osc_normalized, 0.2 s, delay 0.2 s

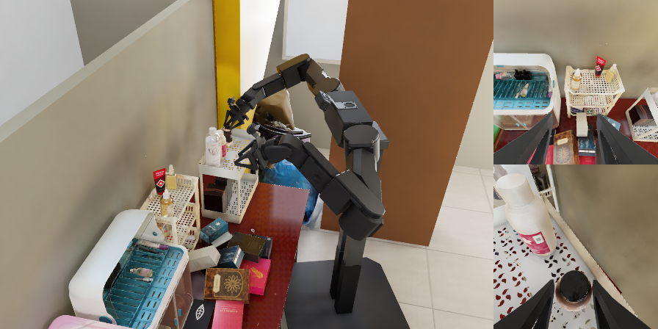R 428 -403 378, 67 46 -58, 57 -82 0, 40. L 437 272 635, 85 -32 -42, -35 -94 0, 46. Camera 552 1504 1459, -9 -82 -56, -99 11 0

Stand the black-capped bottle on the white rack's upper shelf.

[-0.001, 0.004, -0.017, 0.000, 0.000, 0.000, 0.18, 0.000, 0.000, 0.000, 0.000, 0.000, 0.000, 0.07]
